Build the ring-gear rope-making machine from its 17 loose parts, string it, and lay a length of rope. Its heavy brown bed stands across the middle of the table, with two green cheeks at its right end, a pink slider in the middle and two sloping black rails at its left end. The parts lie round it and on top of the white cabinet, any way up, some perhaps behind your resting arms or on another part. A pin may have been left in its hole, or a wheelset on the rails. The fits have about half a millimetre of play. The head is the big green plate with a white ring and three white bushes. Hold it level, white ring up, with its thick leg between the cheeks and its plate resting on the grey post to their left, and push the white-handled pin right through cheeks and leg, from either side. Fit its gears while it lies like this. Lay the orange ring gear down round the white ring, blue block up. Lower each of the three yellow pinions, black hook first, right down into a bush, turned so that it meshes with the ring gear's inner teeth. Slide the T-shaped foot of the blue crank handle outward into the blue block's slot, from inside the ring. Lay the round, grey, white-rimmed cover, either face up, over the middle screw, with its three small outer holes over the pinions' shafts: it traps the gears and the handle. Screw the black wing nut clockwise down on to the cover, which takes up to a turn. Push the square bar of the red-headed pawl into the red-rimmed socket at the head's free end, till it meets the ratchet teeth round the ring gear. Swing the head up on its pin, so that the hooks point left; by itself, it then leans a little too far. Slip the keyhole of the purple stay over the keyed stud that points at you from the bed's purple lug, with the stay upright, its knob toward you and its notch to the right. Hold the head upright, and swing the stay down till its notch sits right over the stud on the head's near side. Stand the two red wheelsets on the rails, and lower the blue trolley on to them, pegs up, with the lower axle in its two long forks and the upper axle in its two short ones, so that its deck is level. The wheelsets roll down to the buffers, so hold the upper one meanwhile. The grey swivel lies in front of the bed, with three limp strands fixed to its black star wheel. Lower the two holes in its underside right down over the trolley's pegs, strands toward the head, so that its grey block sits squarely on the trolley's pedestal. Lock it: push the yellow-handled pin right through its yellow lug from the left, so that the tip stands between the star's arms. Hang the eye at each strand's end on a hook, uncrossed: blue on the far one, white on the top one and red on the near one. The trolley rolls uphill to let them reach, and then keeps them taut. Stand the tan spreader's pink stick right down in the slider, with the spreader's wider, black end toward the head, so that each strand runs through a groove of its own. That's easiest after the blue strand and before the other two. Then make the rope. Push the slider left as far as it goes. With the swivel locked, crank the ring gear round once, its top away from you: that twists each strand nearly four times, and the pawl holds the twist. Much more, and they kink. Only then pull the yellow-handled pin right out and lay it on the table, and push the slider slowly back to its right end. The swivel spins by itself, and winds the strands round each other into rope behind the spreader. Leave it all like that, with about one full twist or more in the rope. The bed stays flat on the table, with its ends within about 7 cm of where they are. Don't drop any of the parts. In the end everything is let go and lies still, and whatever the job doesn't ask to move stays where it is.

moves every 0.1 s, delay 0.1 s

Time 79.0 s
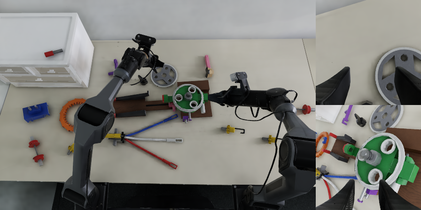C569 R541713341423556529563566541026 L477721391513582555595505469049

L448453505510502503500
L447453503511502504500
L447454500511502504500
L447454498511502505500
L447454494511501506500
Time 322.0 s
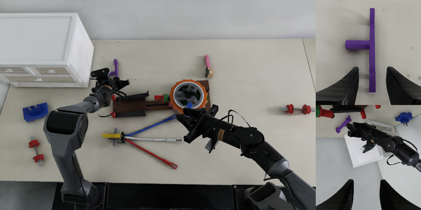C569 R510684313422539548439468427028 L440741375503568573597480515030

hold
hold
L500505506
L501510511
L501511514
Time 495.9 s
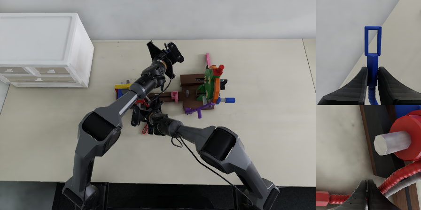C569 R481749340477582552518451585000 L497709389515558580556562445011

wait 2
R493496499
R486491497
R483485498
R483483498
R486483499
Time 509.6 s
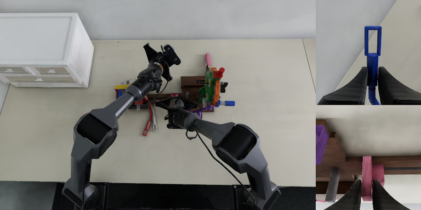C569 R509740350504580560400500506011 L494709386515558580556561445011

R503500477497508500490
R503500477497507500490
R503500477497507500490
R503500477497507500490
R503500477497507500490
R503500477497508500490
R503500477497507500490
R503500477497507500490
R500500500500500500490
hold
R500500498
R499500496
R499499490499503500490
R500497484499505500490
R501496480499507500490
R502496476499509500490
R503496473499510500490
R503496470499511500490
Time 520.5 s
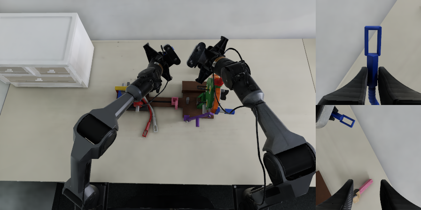C569 R531687371472566570552449569029 L494709386515558580556561445011

R512519522489517519500
R513522522488517519500
R514526521487517519500
R515530521487517518500
R516534520486516517500 L509505493501505505490
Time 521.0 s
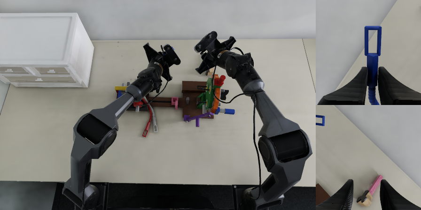C569 R536695380472569567576472559029 L494709386515558580556561445011

R516538519486516517500 L519511485501511509490
R511527513489512512500 L517510487501510508490
R510527511490511511500 L522510484501511508490
R510525510491511511500 L521509485502511508490
R511526510491511511500 L520510484502511509490
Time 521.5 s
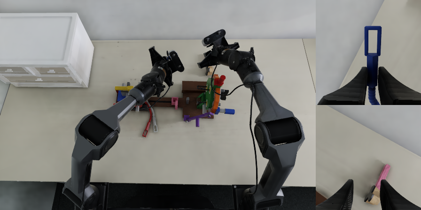C569 R541707386472574562588493548029 L498712382518559579544567440011

R508520507493508508500 L515507489501508506490
R507516506494507507500 L512506490501506505490
R506514505494506507500 L510506491500506505490
R506514505494506507500 L510507490500506505490
R506514504495506506500 L510506490500505504490
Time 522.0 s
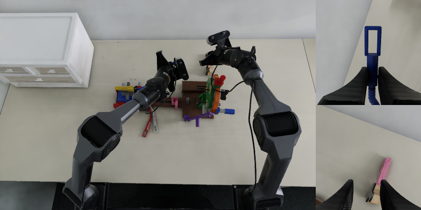C569 R544714389472576558592504539029 L503715379520560578532571437011

R505512503495506505500 L509506491500504503490
R504511503496505505500 L509505492500504503490
R504510503496505505500 L508504493500504502490
R505511503496505505500 L508504493500504502490
R504509502497504505500 L507504493500503502490
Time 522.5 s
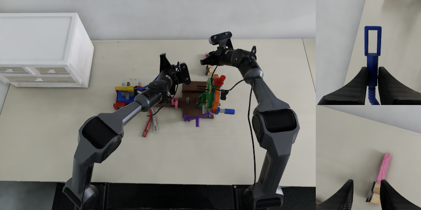C569 R546718390471577557594509534029 L505716376522560577526572436011

R503506501497503504500 L505503495501502502490
R502504501498502503500 L504502496
R502503500498502502500 L503501497
R501503500498502502500 L502501498
R501503500498502502500 L502501498
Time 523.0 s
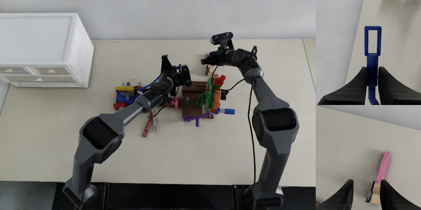C569 R546719390471577556594512532029 L506717375523560577523573436011

R501502500 L502501498
L501501498
hold
hold
hold
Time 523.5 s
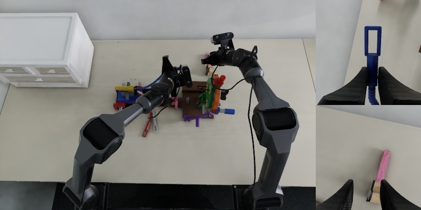C569 R547720390471578555594514531029 L507717374523560577523573436011

R506514504496505504500 L505506491500505505490
R512527507493509508500 L511512482501510509490
R512526506493509508500 L511511483501510509490
R513528505492510508500 L513509481502511509490
R511525506492510508500 L512507481502511508490
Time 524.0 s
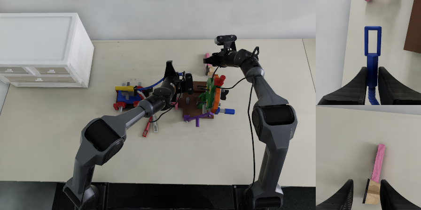C569 R550727392470580553595522521029 L509721370524562575512574434011

R510524506493510508500 L512507480502512508490
R507516503495506506500 L510504486502508505490
R503507501498503503500 L510502489501507504490
L510502489501506504490
R499498501 L509503489501506504490
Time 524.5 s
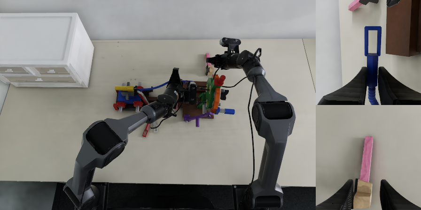C569 R553735393469581550595531509029 L513724364527563573497576435011

R499498500 L508504490501506504490
L506502493501505503490
L507501496501503502490
L508500497
L510500498
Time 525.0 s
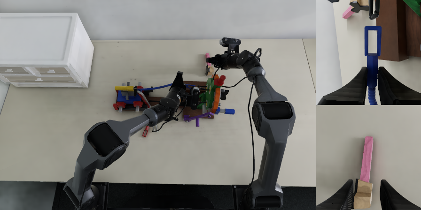C569 R553734393469581550595531509029 L515726360528564572490576436011

L511501500
L509501500
L509500499
L508499498
L508498499
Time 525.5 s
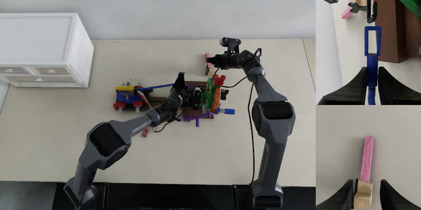C569 R553734393469581550595531509029 L516726360526564572489576436011

L508498498
L508498498
L508499498
L507499498
L506499498
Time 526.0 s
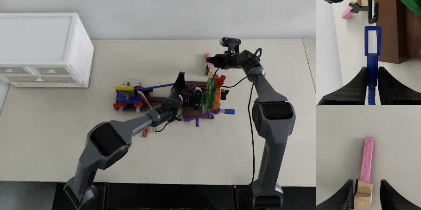C569 R553734394469581550595531509029 L517726361526564572489576436011

L505499498
L503500499
L503500499
L503500499
L502500499
L502500499
L502499499
L502500499
L502500499
L502500499
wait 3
L504499496499501499490
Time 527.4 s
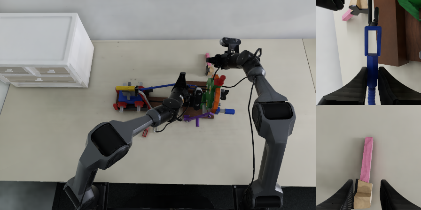C569 R553734393469581550595531509029 L517726360527564572489576436011

L506499493
L509499493
L513499493
L512498493
L515498493
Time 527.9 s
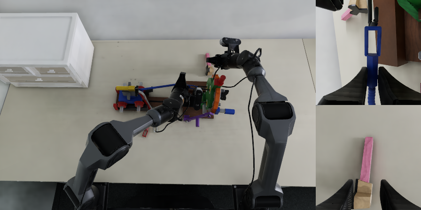C569 R553734393469581550595531509029 L517726360526564572490576436011

L518497492500503499490
L519497492500503498490
L521497490500504498490
L524497490500504498490
L525497489500504497490
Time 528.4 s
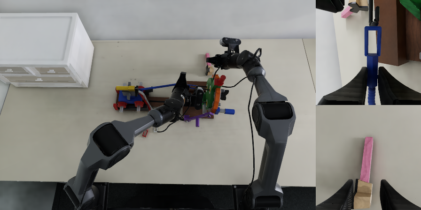C569 R553734393469581550595531509029 L517726361524565573490576436011

L525497489500505497490
L525497488500506497490
L525497488500506496490
L524497487499507496490
L525497487499507496490
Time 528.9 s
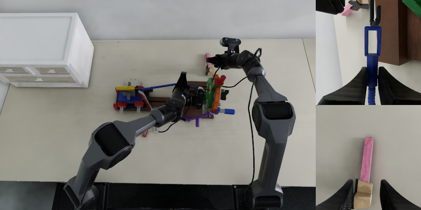C569 R553734393469581550595531509029 L517726361522565573491576436011

L525497488500507496490
L525496488500507496490
L525496488500507496490
L525496487500507497490
L524497487500507497490
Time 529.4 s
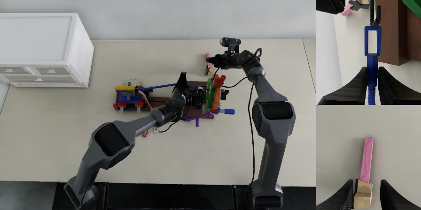C569 R553734393469581550595531509029 L517726361522565573491576435011

L524496488500507497490
L525497487500507496490
L525497487500507497490
L500500500500500500490
hold
L502500499
L503500499
L499499499
L496499499
L495499499
L493496497
